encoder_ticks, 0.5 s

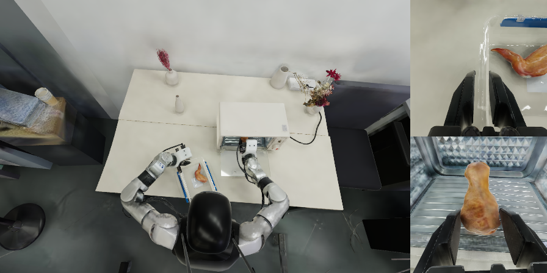R joints -71 -54 88 22 96 -21 -17, 442 -154 65, 94 16 -29, 16 -99 0, 39. L joints -55 65 -39 -6 -42 44 -40, 310 108 52, 27 -58 -77, -90 -44 1, 11. Camera 25 21 980, 42 2 -91, 9 -100 2
1244,1437,3045,2302,3142,1806,1859,39,1423,2788,1601,1978,1574,2545,1589,11

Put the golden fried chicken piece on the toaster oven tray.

1238,1484,3036,2399,3153,1815,1910,15,1423,2788,1601,1978,1574,2545,1589,0
